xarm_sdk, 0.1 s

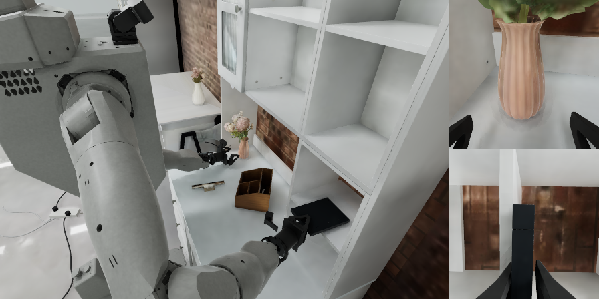R 537 -361 271, 94 34 -1, 1 0 100, 20. L 591 361 60, 97 22 -14, 22 -97 0, 89. Camera 76 -779 940, 31 77 -56, 93 -37 0
right.set_servo_cartesian([537.4, -361.3, 271.3, 90.3, 0.0, 110.0])
right.set_gripper_position(193)
left.set_servo_cartesian([591.0, 361.3, 60.3, -178.9, -82.2, 11.8])
left.set_gripper_position(839)

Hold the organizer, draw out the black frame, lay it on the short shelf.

right.set_servo_cartesian([541.4, -361.3, 273.5, 89.8, 0.2, 109.6])
right.set_gripper_position(585)
left.set_servo_cartesian([590.9, 361.2, 60.2, -178.7, -82.2, 11.7])
left.set_gripper_position(850)
